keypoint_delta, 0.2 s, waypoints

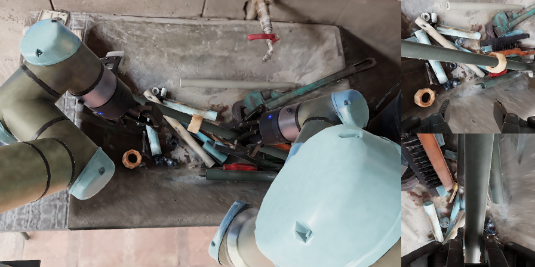R 187 829 350, -50 85 16, -30 0 -96, 23. L -25 760 332, 48 88 -3, 86 -48 -20, 61. Camera 989, 11 91 39, 99 -12 0

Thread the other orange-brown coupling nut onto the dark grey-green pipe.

R500500500493500478507500521 L475516482489509478502495545
